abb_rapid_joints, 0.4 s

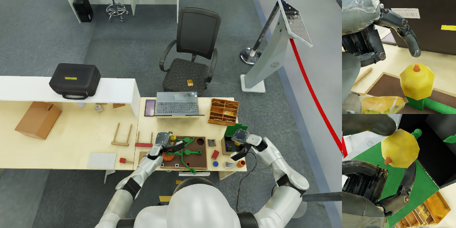R joints -64 -56 70 -75 54 15 -27, 442 -408 145, 12 -28 -95, 60 78 -15, 36, tips 27 107 127, 18 150 137, 2 107 74, -20 110 78, -39 109 74. L joints -46 -2 -50 -51 -40 8 15, 501 35 112, 23 -37 -90, -97 -8 -21, 55, tips 55 -102 120, 63 -163 129, 28 -105 68, 7 -114 72, -12 -119 68. Camera 79 48 1291, 46 -1 -89, -4 -100 -1
T_ROB_R: MoveAbsJ [-64.5,-56.3,69.9,-74.5,54.4,15.0,-27.2], vmax, fine, tool0;
T_ROB_R: g_MoveTo 36.1;
T_ROB_R: Set_thumb [26.7,107.1,126.8];
T_ROB_R: Set_index [18.2,150.0,136.7];
T_ROB_R: Set_middle [2.0,107.0,74.0];
T_ROB_R: Set_ring [-19.5,109.9,77.6];
T_ROB_R: Set_little [-39.4,108.5,74.1];
T_ROB_L: MoveAbsJ [-45.8,-1.5,-50.5,-50.7,-39.9,8.3,15.4], vmax, fine, tool0;
T_ROB_L: g_MoveTo 54.5;
T_ROB_L: Set_thumb [55.3,-102.2,120.5];
T_ROB_L: Set_index [62.8,-163.3,128.7];
T_ROB_L: Set_middle [28.4,-105.1,67.7];
T_ROB_L: Set_ring [7.3,-114.3,71.9];
T_ROB_L: Set_little [-12.5,-119.5,68.1];

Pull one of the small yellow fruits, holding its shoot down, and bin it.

T_ROB_R: MoveAbsJ [-60.0,-50.5,71.2,-64.5,56.3,8.0,-24.9], vmax, fine, tool0;
T_ROB_R: g_MoveTo 0.0;
T_ROB_R: Set_thumb [26.4,106.3,127.3];
T_ROB_R: Set_index [18.2,149.9,136.7];
T_ROB_L: MoveAbsJ [-46.6,-1.2,-52.3,-51.0,-37.9,9.3,15.9], vmax, fine, tool0;
T_ROB_L: g_MoveTo 59.6;
T_ROB_L: Set_thumb [55.3,-102.9,120.1];
T_ROB_L: Set_index [62.8,-163.2,128.7];
